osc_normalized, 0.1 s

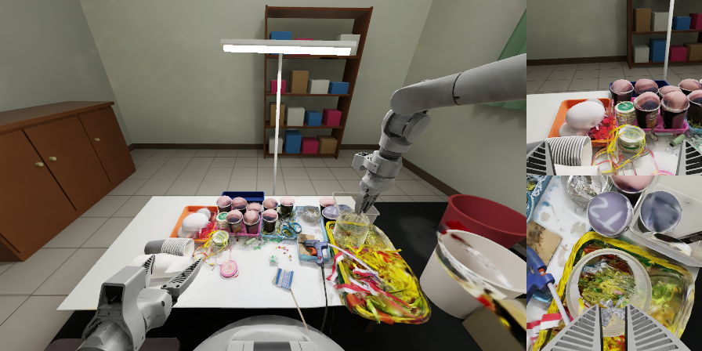R 556 -344 222, 12 -1 -99, 39 -92 5, 23. L 339 257 226, 93 -2 -36, -3 -100 -3, 119. Base. Camera 34 25 673, 86 0 -50, 0 -100 1

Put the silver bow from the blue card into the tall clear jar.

[0.011, 0.000, -0.090, 0.000, 0.000, 0.000, 0.78, 0.000, 0.000, 0.000, 0.000, 0.000, 0.000, -0.98, 0.000, 0.000, 0.000]
